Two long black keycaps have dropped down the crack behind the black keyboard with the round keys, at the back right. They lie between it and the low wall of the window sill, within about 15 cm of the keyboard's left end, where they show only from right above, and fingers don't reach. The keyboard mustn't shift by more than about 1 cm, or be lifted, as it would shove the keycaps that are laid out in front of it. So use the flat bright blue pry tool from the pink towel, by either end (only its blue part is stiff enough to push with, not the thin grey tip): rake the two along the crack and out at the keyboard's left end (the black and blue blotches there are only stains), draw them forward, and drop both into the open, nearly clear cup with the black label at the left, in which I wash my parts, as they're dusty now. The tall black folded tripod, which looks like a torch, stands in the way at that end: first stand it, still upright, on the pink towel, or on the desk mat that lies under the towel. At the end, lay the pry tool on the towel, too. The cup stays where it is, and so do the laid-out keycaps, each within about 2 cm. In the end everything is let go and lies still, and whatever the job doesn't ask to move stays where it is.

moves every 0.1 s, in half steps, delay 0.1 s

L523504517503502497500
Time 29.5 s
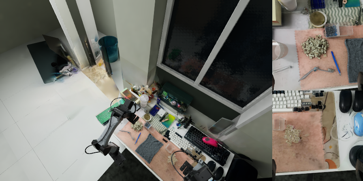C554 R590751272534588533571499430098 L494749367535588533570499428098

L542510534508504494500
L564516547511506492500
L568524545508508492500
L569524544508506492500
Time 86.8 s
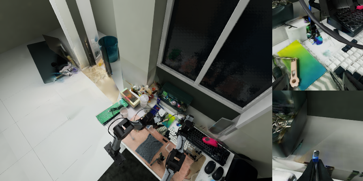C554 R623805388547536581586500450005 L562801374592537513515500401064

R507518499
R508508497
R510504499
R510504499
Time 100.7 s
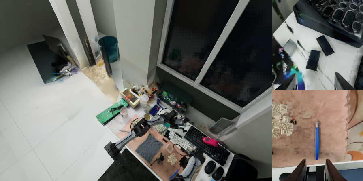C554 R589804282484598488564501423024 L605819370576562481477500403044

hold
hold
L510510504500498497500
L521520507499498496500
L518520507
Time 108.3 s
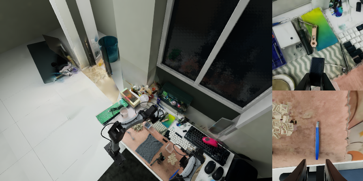C554 R589804282484598488564501423024 L546787380558578525543497410015

L432464525504490501490
L426470525504490504490
L411472533504488504490
L434468524507492501490
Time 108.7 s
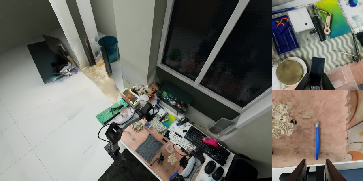C554 R589804282484598488564501423024 L534787384552581527550497414015

L434468521506492503490
L426472520504492504490
L412474528503488506490
L434472521506492503490
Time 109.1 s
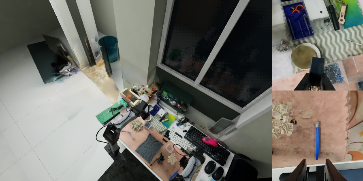C554 R589804282484598488564501423024 L523787389546584529557498418015

L438472520506494503490
L429474520504494504490
L412476525504490507490
L435472520506494503490
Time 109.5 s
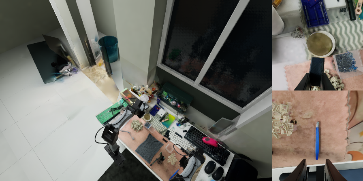C554 R589804282484598488564501423024 L512787393540586530562499422015

L438470517506496503490
L429472520506494506490
L417470527504492507490
L439466521507496504490
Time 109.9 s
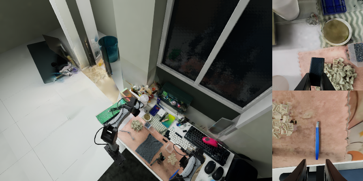C554 R589804282484598488564501423024 L502789395535589530567499425015

L442464527510496504490
L435462534510494504490
L418464540508490506490
L441464534510492504490
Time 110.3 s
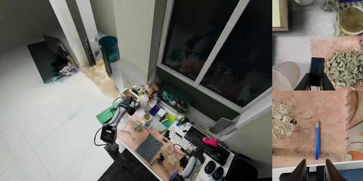C554 R589804282484598488564501423024 L489789398529591530572500430015

L443482531506492506490
L436496530501490507490
L445496527500492506490
L446504523499492504490
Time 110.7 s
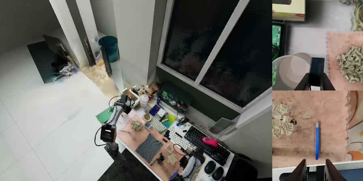C554 R589804282484598488564501423024 L480791401524592530577501436015

L446508520499490504490
L441518520497488503490
L443524514496488501490
L462516510499492501490
